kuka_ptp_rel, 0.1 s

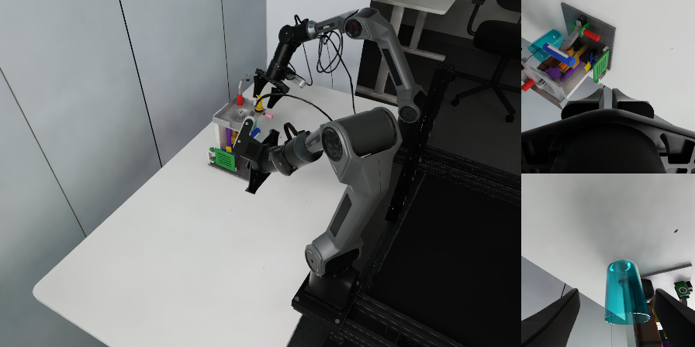R joints -4 128 -96 33 58 91, 477 -248 108, 18 46 -87, -92 40 2, 76. L joints -31 82 -27 -15 -9 -34, 295 124 180, 65 -37 -66, -7 84 -54, 9. Camera -106 758 851, 37 -63 -69, -86 -51 0

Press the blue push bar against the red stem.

R: PTP_REL {A1 -0.04, A2 0.21, A3 -0.35, A4 -0.02, A5 0.44, A6 -0.01}
R: GRIP(75.2)
L: PTP_REL {A1 -2.49, A2 3.15, A3 -0.82, A4 -1.92, A5 -3.29, A6 -0.70}
L: GRIP(8.1)
